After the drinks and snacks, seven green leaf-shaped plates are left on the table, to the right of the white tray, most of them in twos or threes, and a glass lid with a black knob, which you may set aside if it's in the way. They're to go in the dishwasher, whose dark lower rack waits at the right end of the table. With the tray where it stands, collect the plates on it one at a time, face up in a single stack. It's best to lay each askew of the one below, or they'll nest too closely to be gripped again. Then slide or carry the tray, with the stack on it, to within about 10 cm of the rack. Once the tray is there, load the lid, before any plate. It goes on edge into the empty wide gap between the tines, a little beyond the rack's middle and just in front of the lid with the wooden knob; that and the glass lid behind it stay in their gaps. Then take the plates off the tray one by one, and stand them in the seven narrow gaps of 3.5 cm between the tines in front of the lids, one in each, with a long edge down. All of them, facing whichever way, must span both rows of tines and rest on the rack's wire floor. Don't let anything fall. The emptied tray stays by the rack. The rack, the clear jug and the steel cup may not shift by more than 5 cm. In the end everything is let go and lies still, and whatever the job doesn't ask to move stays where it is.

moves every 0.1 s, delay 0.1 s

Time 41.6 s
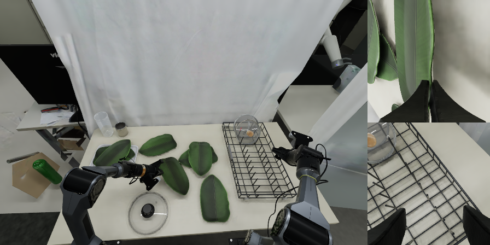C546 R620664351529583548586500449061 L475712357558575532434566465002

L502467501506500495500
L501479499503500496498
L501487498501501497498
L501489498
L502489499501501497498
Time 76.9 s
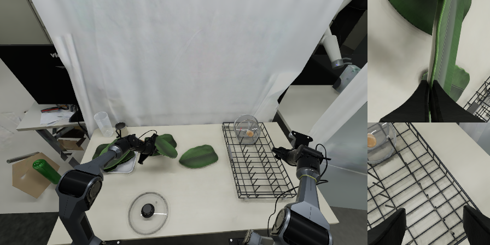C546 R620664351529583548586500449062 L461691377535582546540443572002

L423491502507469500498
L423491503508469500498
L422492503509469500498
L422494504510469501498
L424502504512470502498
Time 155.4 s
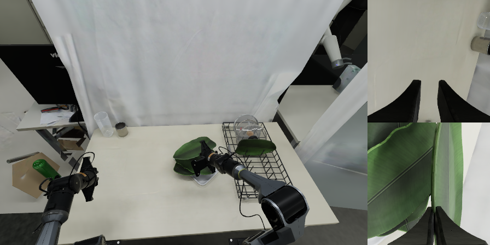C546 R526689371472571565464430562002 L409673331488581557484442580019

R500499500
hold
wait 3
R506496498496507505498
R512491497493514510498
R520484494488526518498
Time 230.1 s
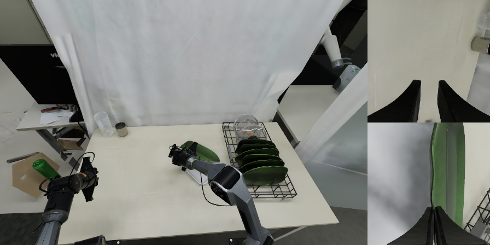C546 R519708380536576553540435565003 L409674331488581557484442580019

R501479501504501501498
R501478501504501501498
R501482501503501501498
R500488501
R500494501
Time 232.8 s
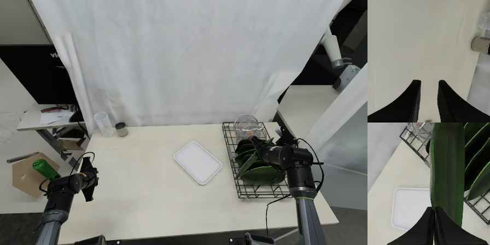C546 R581645344501580560564546438002 L409674331488581557484442580019

R568521476501539522498
R568530482501537524498
R553539497502526522498
R539546510502517519498
R521542516501508512498
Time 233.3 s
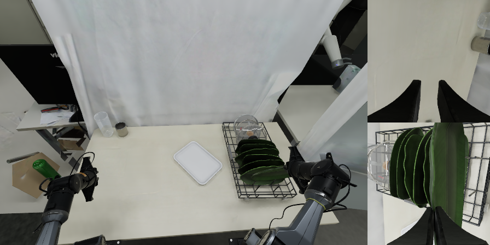C546 R608655333509583555511554416002 L409674331488581557484442580019

R512535516501505506498
R507520513501503502498
R505511510502502501498
R504505509
R503505508502502501498
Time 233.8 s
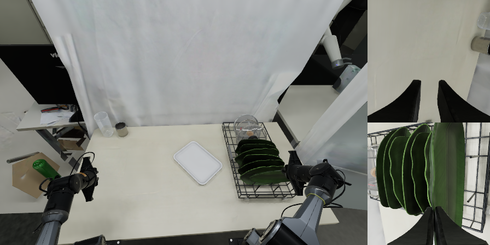C546 R611664336506585553504553415002 L409674331488581557484442580019

R503504508
R503505507502502502498
R503503506
R501502504
R500500503
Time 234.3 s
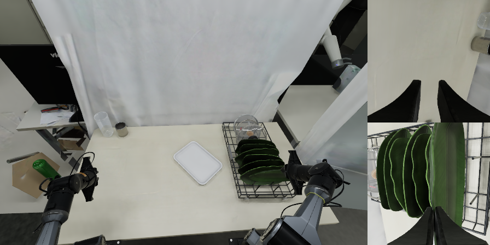C546 R612665337506584554502554416002 L409674331488581557484442580019

hold
hold
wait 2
R500506500
R500511501499500500498
R500520502497499500498
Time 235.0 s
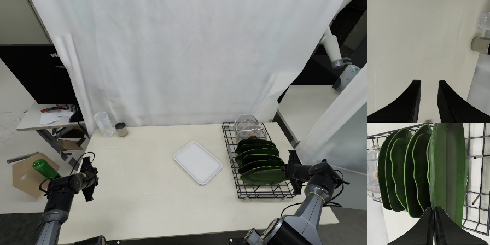C546 R612667338506584554501554416002 L409674331488581557484442580019

R500525504496499499498
R500529505495499499498
R501532505494499498498
R502533506493500498498
R502533506492500498498
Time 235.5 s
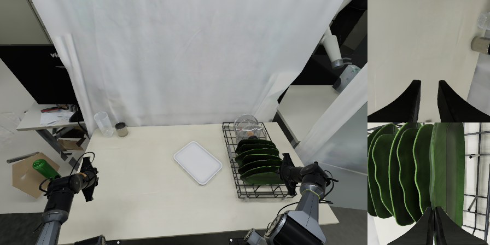C546 R611679340505587549501549413002 L409674331488581557484442580019

R502530506492500499498
R502527505492499499498
R501521504493499499498
R501517502495499498498
R501510500497499498498
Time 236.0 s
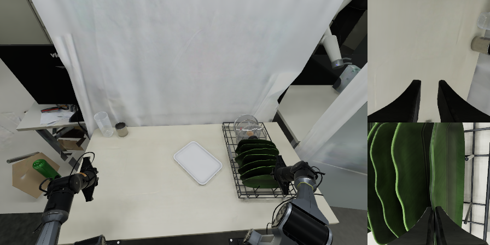C546 R611688343505591541501541409002 L409674331488581557484442580019

R501506499
R501502499498499499514
R500501499498499499512
R500501500498499499527
R500501501498499499518
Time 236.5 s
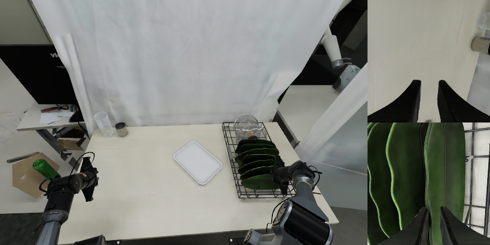C546 R611690343506591540501540408018 L409674331488581557484442580019

R501501501499499499510
hold
hold
hold
hold
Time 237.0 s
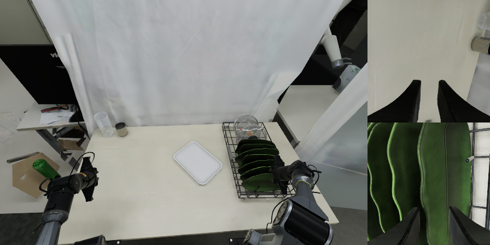C546 R611690344507591540500540408032 L409674331488581557484442580019

R500489499
R500478499
R499464492499499501507
R499454483499500501507
R498455477499500501511
R498461474499501500508
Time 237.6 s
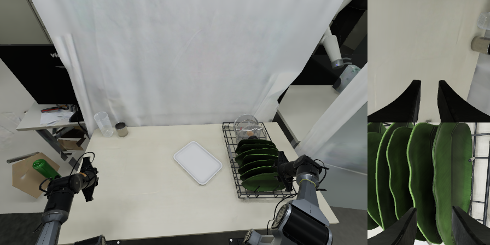C546 R612677342506591540502540408041 L409674331488581557484442580019

R497471476499501500508
R497476479498500500505
R497484485
R498491490
R498496493
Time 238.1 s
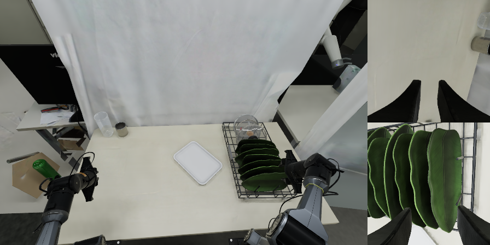C546 R612669336506592539501539408049 L409674331488581557484442580019

R499497495
R499497495
R499497495
R499497496
R499498498
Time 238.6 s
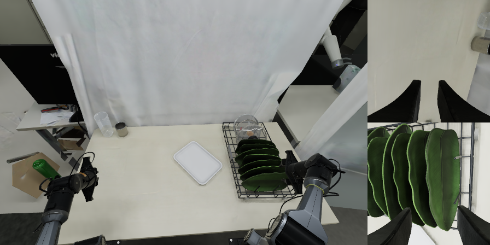C546 R612669335506592538502538408049 L409674331488581557484442580019

hold
hold
hold
hold
hold
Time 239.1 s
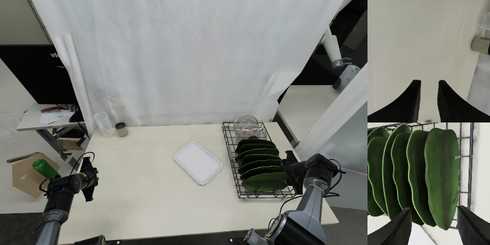C546 R612668335506592538502538408049 L409674331488581557484442580019

hold
hold
hold
hold
hold
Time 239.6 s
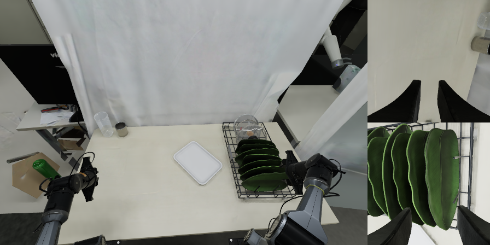C546 R612668335506592538502538408049 L409674331488581557484442580019

hold
hold
hold
hold
hold
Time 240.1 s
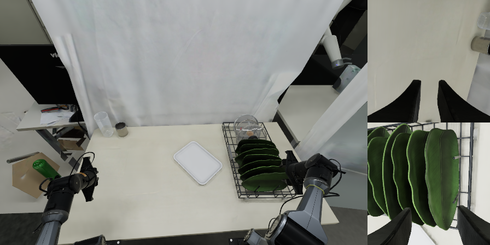C546 R612668335506592538502538408049 L409674331488581557484442580019

done
